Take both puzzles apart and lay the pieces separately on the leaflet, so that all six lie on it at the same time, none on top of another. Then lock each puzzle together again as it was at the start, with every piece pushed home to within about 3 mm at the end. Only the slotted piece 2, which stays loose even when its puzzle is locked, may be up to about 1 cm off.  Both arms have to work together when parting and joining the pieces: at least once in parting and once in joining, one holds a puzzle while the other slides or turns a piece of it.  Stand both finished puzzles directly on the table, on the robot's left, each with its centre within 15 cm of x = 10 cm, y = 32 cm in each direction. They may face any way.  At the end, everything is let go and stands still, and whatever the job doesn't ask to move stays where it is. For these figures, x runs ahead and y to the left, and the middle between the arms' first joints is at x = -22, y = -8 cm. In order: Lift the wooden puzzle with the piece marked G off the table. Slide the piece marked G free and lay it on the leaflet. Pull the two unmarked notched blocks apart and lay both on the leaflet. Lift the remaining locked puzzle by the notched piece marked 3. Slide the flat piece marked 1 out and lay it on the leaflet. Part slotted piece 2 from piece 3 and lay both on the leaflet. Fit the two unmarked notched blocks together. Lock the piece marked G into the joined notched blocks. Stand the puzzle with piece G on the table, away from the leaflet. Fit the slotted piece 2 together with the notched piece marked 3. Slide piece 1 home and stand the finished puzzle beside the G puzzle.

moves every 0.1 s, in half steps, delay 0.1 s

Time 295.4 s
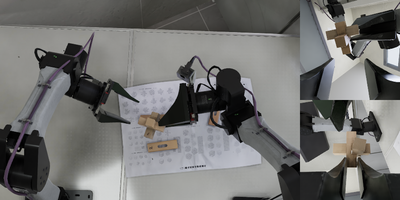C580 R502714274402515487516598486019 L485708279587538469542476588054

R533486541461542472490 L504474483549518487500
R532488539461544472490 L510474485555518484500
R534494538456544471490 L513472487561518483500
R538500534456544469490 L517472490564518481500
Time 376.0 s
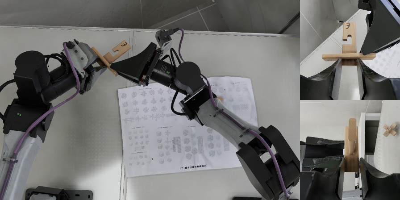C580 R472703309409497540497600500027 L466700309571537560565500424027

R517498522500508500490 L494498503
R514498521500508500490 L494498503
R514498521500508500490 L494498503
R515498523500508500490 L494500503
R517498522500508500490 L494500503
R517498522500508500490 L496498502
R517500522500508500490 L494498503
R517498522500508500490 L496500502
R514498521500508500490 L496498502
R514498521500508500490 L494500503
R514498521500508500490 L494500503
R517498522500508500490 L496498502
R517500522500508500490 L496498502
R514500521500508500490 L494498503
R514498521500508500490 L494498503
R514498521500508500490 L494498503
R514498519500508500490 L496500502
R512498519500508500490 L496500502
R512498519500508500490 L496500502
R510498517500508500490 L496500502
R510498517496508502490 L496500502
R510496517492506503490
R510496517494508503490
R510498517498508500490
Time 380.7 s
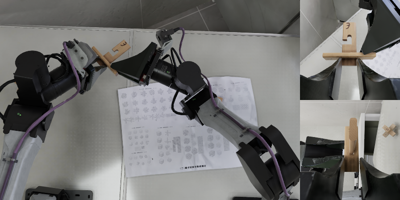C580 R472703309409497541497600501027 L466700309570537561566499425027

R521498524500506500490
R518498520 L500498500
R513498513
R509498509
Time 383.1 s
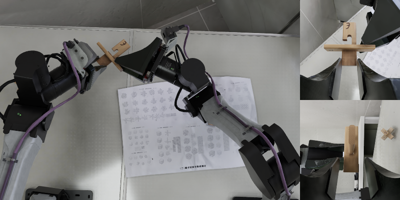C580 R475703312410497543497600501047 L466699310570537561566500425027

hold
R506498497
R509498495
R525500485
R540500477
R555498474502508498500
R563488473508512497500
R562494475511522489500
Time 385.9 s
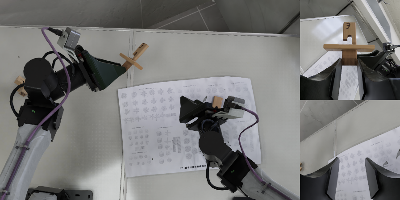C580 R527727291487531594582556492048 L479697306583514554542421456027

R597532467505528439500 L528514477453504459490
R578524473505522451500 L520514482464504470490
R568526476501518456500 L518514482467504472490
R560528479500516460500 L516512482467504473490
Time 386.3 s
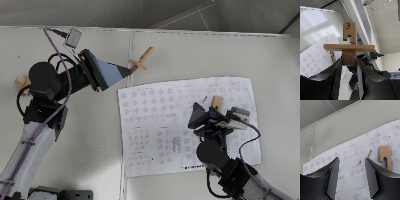C580 R536731288503530595591538485048 L482696304586509550527409469027

R554532478498514460500 L518518482467504475490
R546538479494510464500 L516520482465506478490
R538542482492508467500 L514520482468506479490
R534544484491506469500 L512520483470504481490
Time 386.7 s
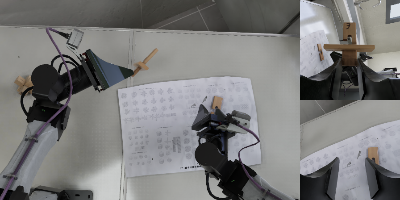C580 R540733286510529595594529481048 L484695303588505547516403481027

R532542482491504471500 L512522483472504483490
R528534483493504475500 L510524485476504487490
R526532483493504477500 L510524485474504485490
R525532485493504477500 L512524483468504481490
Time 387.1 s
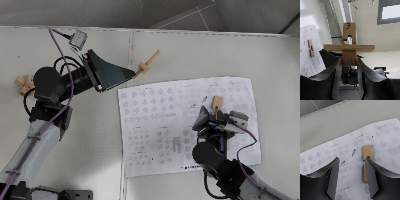C580 R541736286512531594595524480048 L485695302589502545508401489027

R525528485494502479500 L512524483470504483490
R525524487494502481500 L508524485474504487490
R523520487494502483500 L505522489481502492490
R523518487496502482500 L503522492485500496490
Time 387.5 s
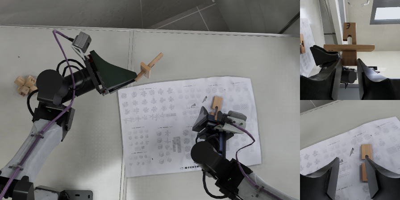C580 R541737286513531594595522480048 L487694300590500543501400498027

R523518487496502484500 L503526492488500497490
R523518487496502484500 L503528492490500497490
R523518487496504484500 L503528492490500499490
R521516488496504484500 L503530494490498499490
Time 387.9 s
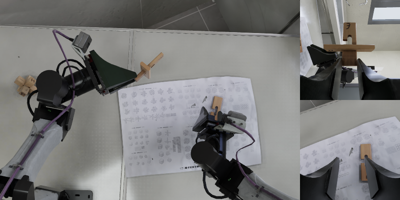C580 R541737286513531594596521480048 L487694300591499542500400499027

R521516488496504484500 L501530494490498499490
R521516488496504484500 L501530494490498499490
R521516488496502484500 L501530494490498501490
R519516488496502486500 L501532494490498501490
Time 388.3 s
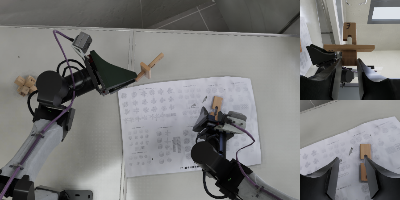C580 R542737286513531594596521480048 L487694300591499542500400498027

R519516490496502486500 L501532494490498501490
R517514490496502486500 L501532494490498501490
R517514490497502488500 L501532494490498501490
R517514490497502488500 L501532494490498501490
R517514490497502488500 L501532494490498501490
R517514490497502488500 L501532494490498501490
R517514490497502488500 L502526496490498501490
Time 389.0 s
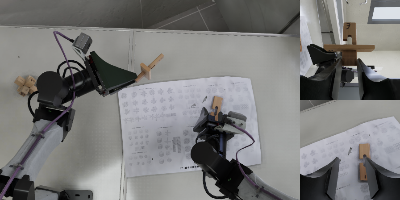C580 R542737285514531594596520480048 L487696299591500542500400501027

R517514490497502488500 L500514502494498501490
R517514490497502488500 L500506504
R513512492497502488500 L498504504
R509508495497500492500 L498504504
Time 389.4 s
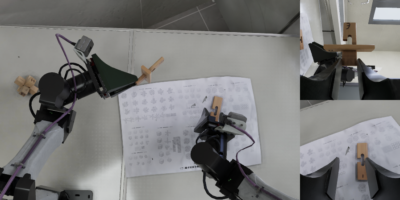C580 R543739285515532594596517479048 L487697299591501542500400502027

R504504498 L498502504
R504502498 L498504504
L498504504
L498504504
L498502504
L498502504
L498502504
L500504504
L500502504
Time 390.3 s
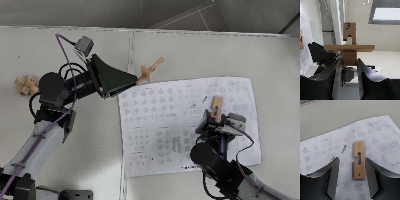C580 R544740284516533593597514479048 L487697299591501542500400502027

R500502500 L500502504
R500504500500500498500 L500502502
R502514498497500494500
R502522496495500492500
R503534494493502489500
R505538491491502487500
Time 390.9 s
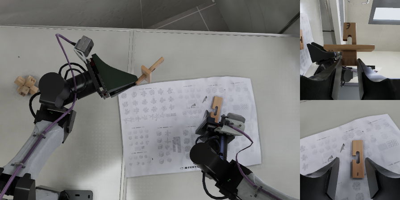C580 R545742283517534593597510479048 L487697299591501542500400502027

R503528494493502491500
R502522496495502494500
R500516498498502496500
R500518498498502496500
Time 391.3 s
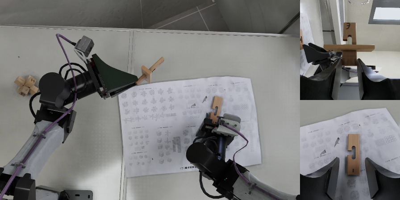C580 R546746282519537591598503479048 L487697299591501541500400502027

R500518498498502496500
R502518498498502496500
R500514500
R500512500498504500500
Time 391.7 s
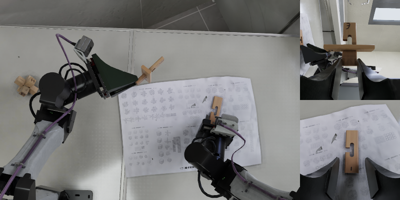C580 R546749281520538590598499479048 L487697299591501542500400502027

R500510500498504500500
R500508500
R498506502
R496504504
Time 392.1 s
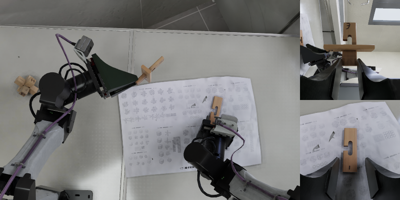C580 R547750281520539590598498479048 L487697299591501542500400502027

R496504504
R494502505
R494500505
R494500505
R494500505
R494500505
R494500505
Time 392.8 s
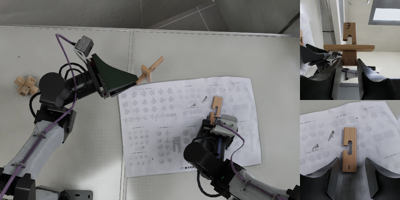C580 R547751281521539590598497479048 L487697299591501542500400503027

R494500505
R494496505
R494494505
R494494505
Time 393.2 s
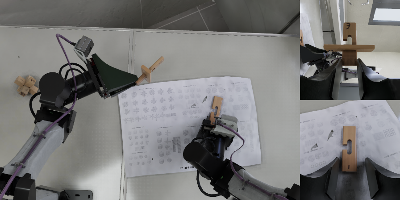C580 R547751281521540589597498478048 L487698299591502542500400503027

R492494505
R492494505502500502460
R492494505502500502460
R494494505502500502468
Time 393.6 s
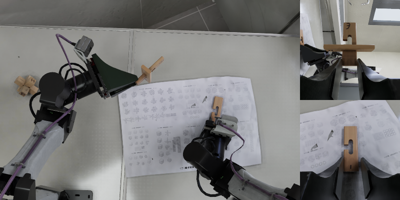C580 R547751281521540589597498478027 L487698299591502542500400503027

R494494505502500500473
R494494505502500502473
R492494505502500502473
R491486507504500504490
R489478507507500507490
R483456512512500515490
R479434514517500522490
